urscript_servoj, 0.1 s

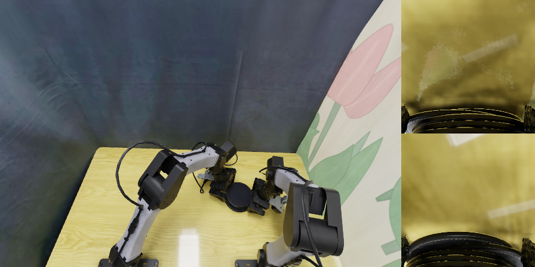R joints -11 88 44 -42 -17 101, 247 -227 14, 11 27 -96, -93 37 0, 93. L joints -43 130 98 -51 22 -108, 289 -126 14, -18 -35 -92, 89 -45 0, 93. Camera -116 -5 816, 68 -1 -74, 0 -100 1
servoj([-0.1866, 1.5430, 0.7624, -0.7303, -0.2931, 1.7635]) # right
rq_move(3) # right
servoj([-0.7532, 2.2614, 1.7072, -0.8925, 0.3862, -1.8836]) # left
rq_move(2) # left

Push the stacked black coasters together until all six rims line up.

servoj([-0.1625, 1.5444, 0.7567, -0.7167, -0.3003, 1.7947]) # right
rq_move(20) # right
servoj([-0.7723, 2.2833, 1.7390, -0.9048, 0.3896, -1.8957]) # left
rq_move(20) # left
